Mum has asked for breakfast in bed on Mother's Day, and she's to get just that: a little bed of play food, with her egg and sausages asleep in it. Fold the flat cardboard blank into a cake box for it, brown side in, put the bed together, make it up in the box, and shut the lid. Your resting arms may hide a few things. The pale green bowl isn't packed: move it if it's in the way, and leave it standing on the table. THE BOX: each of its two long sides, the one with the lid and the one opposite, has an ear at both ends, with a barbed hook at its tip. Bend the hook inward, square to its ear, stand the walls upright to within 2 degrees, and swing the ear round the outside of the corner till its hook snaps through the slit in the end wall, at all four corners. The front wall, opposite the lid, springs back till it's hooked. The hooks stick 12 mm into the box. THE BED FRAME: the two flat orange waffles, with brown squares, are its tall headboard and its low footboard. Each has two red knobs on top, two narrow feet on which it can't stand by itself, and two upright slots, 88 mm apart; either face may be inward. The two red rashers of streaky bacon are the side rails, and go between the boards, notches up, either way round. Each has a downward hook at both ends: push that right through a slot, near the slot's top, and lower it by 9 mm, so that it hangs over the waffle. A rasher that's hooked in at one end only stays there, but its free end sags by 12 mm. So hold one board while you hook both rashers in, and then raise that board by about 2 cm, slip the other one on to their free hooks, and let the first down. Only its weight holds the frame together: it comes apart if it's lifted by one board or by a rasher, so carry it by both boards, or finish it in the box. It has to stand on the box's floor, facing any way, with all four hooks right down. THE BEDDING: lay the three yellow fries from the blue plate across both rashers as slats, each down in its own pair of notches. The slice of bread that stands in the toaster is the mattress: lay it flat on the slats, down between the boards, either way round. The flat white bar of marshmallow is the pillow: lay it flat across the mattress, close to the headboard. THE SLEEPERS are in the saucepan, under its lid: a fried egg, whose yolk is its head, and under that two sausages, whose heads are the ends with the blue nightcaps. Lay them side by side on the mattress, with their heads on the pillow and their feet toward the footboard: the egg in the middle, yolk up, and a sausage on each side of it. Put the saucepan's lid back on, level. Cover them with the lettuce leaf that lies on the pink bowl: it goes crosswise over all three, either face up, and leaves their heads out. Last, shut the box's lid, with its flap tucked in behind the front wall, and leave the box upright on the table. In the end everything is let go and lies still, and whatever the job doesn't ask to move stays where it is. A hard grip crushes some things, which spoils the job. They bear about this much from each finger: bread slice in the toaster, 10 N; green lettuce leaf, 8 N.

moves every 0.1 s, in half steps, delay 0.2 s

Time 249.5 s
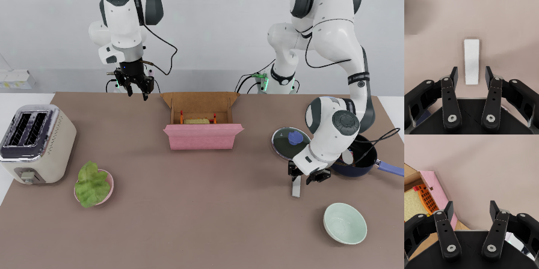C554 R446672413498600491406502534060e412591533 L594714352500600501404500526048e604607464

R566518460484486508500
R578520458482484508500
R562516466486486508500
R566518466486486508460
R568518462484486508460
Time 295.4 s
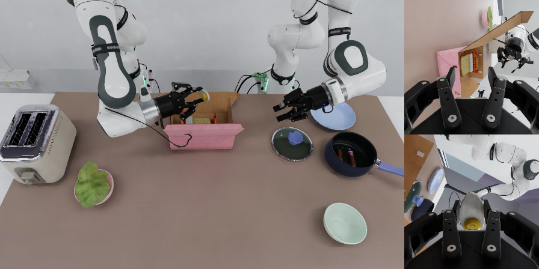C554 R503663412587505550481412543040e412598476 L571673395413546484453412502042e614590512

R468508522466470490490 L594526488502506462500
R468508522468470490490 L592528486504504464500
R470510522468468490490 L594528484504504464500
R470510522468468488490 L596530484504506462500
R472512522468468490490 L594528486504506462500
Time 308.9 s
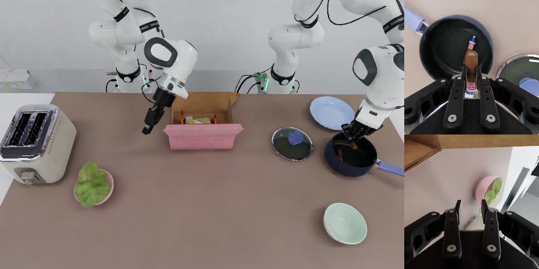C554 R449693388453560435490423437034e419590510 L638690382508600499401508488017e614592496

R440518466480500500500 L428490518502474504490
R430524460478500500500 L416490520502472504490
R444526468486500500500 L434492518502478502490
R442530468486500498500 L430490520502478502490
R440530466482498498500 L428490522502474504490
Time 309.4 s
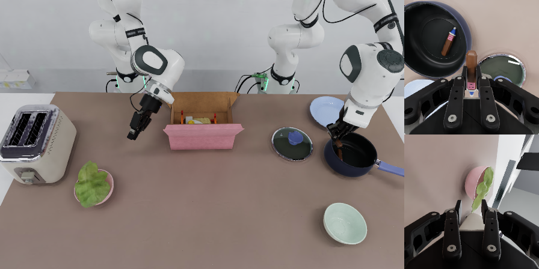C554 R436695383452549427491415449034e418590508 L624689383505600501404505473017e612591498

R430536462480498498500 L416490522502472504490
R444534468486500498500 L436492520500478502490
R442534468486498498500 L434492520500478502490
R438528466482496498500 L428492522502476504490
R424530464476494498500 L418492522502472504490
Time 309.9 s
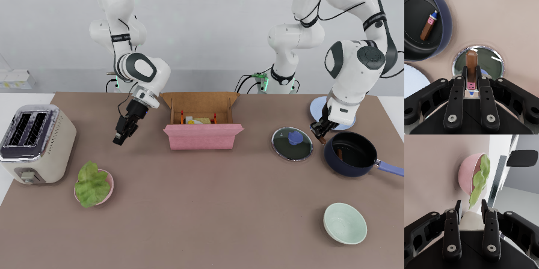C554 R422700380454540420492409459034e416590505 L608688385502600502409503459017e610591500

R438526470482498498500 L436492520502478502490
R442526466480494496500 L434492520502478502490
R448522460478490496500 L430492522502476502490
R440522454474488496500 L418492524502472504490
R452524462480492496500 L436492520502480502490
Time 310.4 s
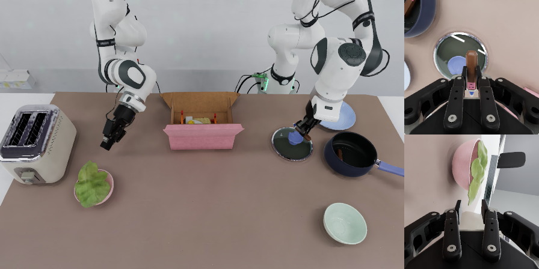C554 R410703377460529413493405471034e414590500 L594687387499600502416501446017e608591501

R472520468488496498500 L434492522502478502490
R492514474492500498500 L430490522502476504490
R502506474 L420490524502472504490
R504500476 L438490520500480502490
R504502476 L436490520500478502490
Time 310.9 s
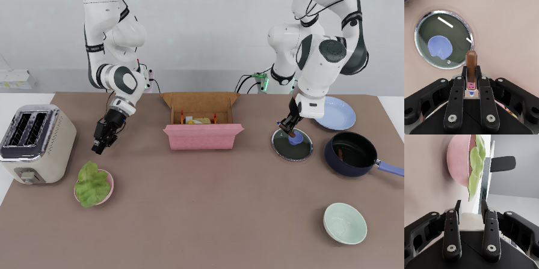C554 R404705375463524410492403477034e412591495 L579686390496600503425499434017e607591502

R506504478 L430490520500476504490
R506506480 L418490520500472504490
R504506484 L436492514500478504490
R500504490 L432490512500478504490
R496500496 L428490510498476504490
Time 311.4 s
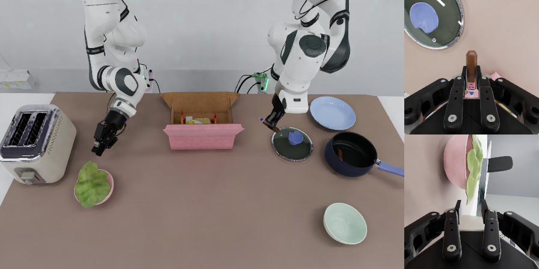C554 R405705373464522409492402480034e411591493 L564685394494600503434499425017e605591503

R496498500 L416488510498472506490
R498496502 L432488504498478504490
R500496504 L428488504498478504490
R500496504 L422486502498476506490
R500496504 L410486504498472506490
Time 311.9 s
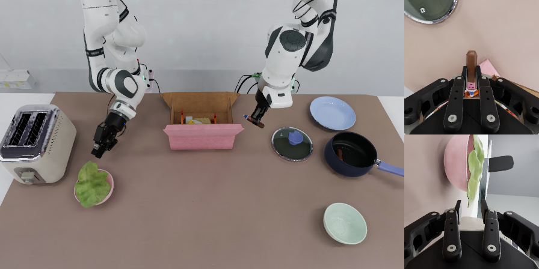C554 R404706372463522410491402480034e411592491 L552685398492600502445497417017e603591504

R500496504 L426490500498478506490
R500496504 L422492498500478506490
R500496504 L416496496500476508490
R500496504 L404496494500472508490
R500496504 L420500490502478506490
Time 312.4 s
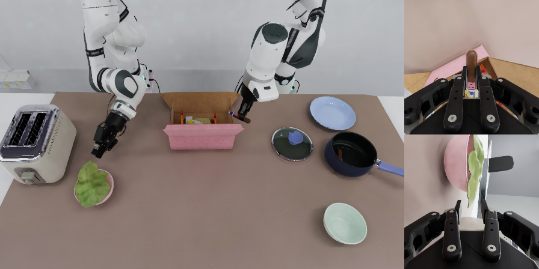C554 R404706371463522410491402480034e411592491 L538683402489599500458495409017e602591504

R500496504 L416502490502478508490
R500496504 L410504488502474508490
R500496504 L398506490502470510490
R500496504 L416506490502478508490
R500496504 L414510490502476508490
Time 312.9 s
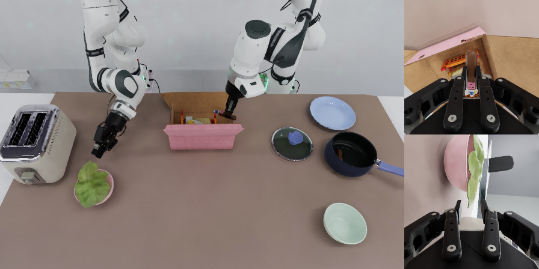C554 R404706371463522410491402480034e411592491 L526683404486599498471494405017e600591503

R498496504 L412514488502472508490
R498496504 L402516488502468508490
R498498504 L402534488504466506490
R500498504 L412546486504466504490
L428550480502470502490
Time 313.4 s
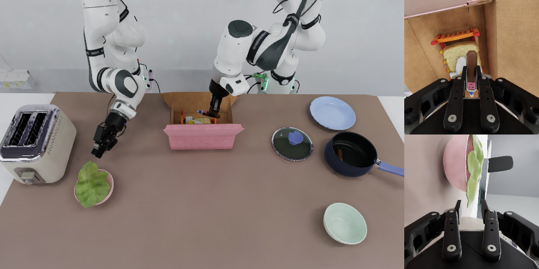C554 R404706372463522410492402480034e411592491 L509686407481598497491495401017e597592498

L450552476500480502490
L470548474500490500490
L482542474
L490534476
L490530478
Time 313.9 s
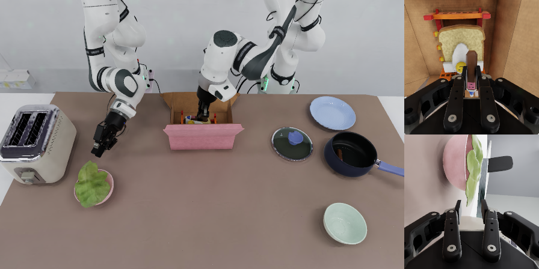C554 R404705372463522410492402480034e411592492 L501695407480598497503497400017e594594492

L492526480
L494526480
L494528482
L494530484
L496526484
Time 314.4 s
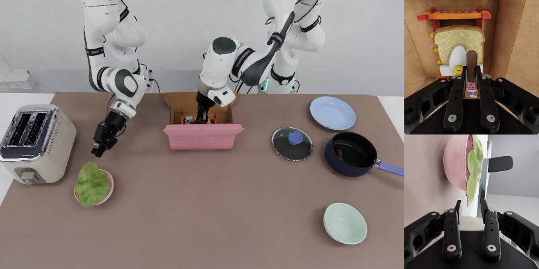C554 R404705372463522410492402480034e411592492 L500698406480598497503498400017e593595489

L496520486
L496514486
L496510486
L496510486
L496510484
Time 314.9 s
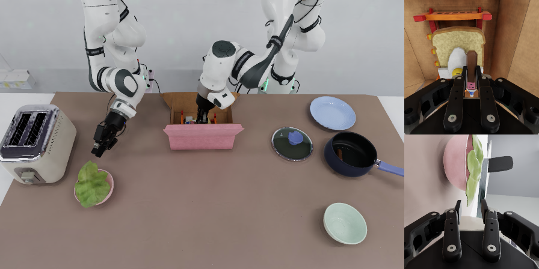C554 R404705372463522410492402480034e411592492 L500700406479598498503498400017e593596488

L496510488
L496508490
L498504492
L498498492
L498496494
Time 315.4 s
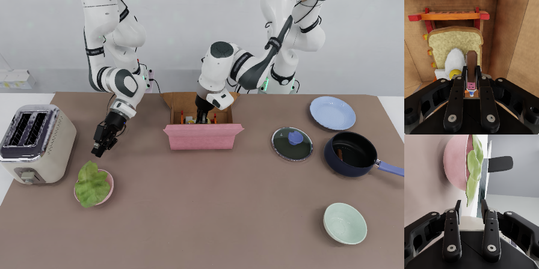C554 R404705372463522410492402480034e411592492 L500702405481598496503496400017e592596487

L498494496
L498496498
hold
hold
hold
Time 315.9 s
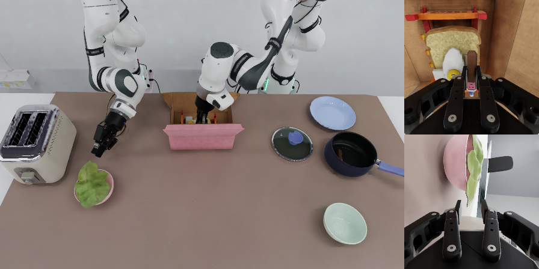C554 R404705372463522410492402480034e411592492 L500701404480598495504496400017e592597486

hold
L500518500502502502490
L500534500
L500540498
L500540498
L500528498
L502516500
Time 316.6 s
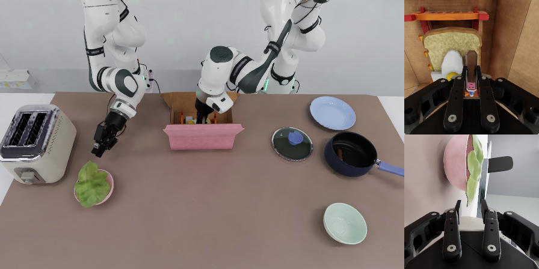C554 R404705372463522409492402480034e411592492 L499705404480598497504497400017e592597485

L504504502
L504498502
L504498502
L504498502
L506500502
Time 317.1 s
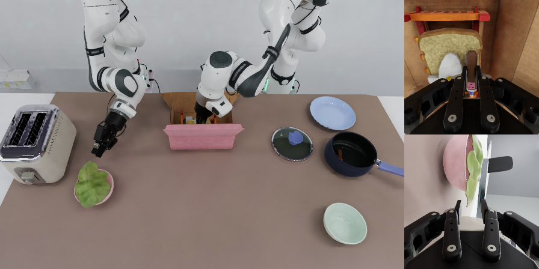C554 R404705372463522409492402480034e411592492 L499708404480598497504498400017e591598483

L508500504
L508500504500504500514
L508498504500502500508
L508498504500500500508
L506496504
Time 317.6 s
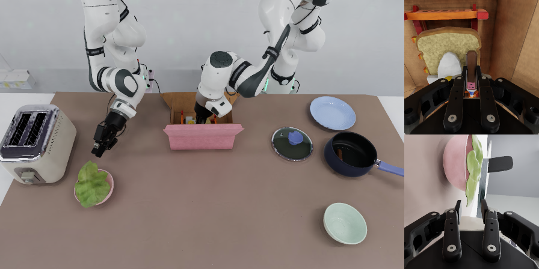C554 R404705372463522410492402480034e411592492 L499708403479598496502497400021e591598483

L504496504
L502496502
hold
hold
hold
